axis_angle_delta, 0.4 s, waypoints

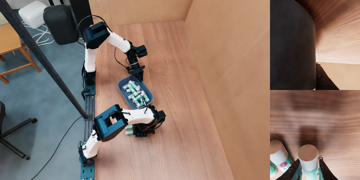R 263 -122 25, -38 -1 -92, 0 -100 1, 18. L 342 208 58, 28 -70 -66, 87 47 -13, 4. Camera 242 -423 1034, 5 50 -87, 99 -10 -1

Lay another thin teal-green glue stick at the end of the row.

right position: 0.0 0.0 -0.7; rotation: 0.04 0.98 -0.19 0.4; gripper: 3.1
left position: -0.2 -0.1 -0.4; rotation: 0.61 0.66 -0.44 0.8; gripper: 0.0
